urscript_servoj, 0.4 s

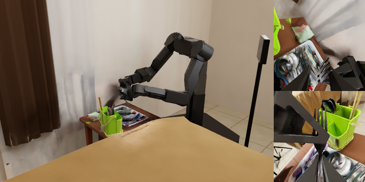R joints -35 14 39 -69 -50 28 37, 528 15 182, 38 82 -44, 81 -52 -28, 7. L joints 29 -8 -17 78 62 4 -58, 556 43 205, 47 -74 -48, -28 -64 71, 34. Camera 1048 1676 868, -33 -88 -34, -94 35 0
servoj([-0.6178, 0.2512, 0.6743, -1.2087, -0.8753, 0.4804, 0.6469]) # right
rq_move(238) # right
servoj([0.5138, -0.1479, -0.3030, 1.3569, 1.0858, 0.0769, -1.0148]) # left
rq_move(169) # left

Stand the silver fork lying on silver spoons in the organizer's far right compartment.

servoj([-0.6169, 0.2511, 0.6737, -1.2095, -0.8749, 0.4805, 0.6469]) # right
rq_move(255) # right
servoj([0.5251, -0.1447, -0.3077, 1.3445, 1.0797, 0.0727, -1.0188]) # left
rq_move(255) # left
